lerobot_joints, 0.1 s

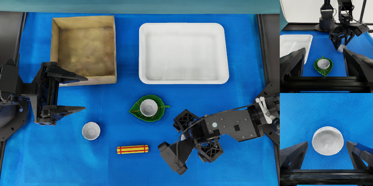R joints 15 7 33 1 51 -26, -85 -155 37, 0 -1 -100, 77 63 -1, 70. L joints 0 -31 76 0 -46 0, 0 150 218, 1 -100 0, -100 -1 0, 67. Camera -167 5 798, 28 0 -96, 2 -100 0
{"right_j1.pos": 15.0, "right_j2.pos": 6.7, "right_j3.pos": 32.7, "right_j4.pos": 1.3, "right_j5.pos": 51.4, "right_j6.pos": -25.5, "right_grip.pos": 100, "left_j1.pos": 0.1, "left_j2.pos": -30.7, "left_j3.pos": 76.5, "left_j4.pos": -0.4, "left_j5.pos": -46.1, "left_j6.pos": 0.1, "left_grip.pos": 96}

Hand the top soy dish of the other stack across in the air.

{"right_j1.pos": 14.8, "right_j2.pos": 6.8, "right_j3.pos": 32.4, "right_j4.pos": 1.3, "right_j5.pos": 51.5, "right_j6.pos": -25.8, "right_grip.pos": 100, "left_j1.pos": 0.1, "left_j2.pos": -30.7, "left_j3.pos": 76.5, "left_j4.pos": -0.4, "left_j5.pos": -46.1, "left_j6.pos": 0.1, "left_grip.pos": 98}
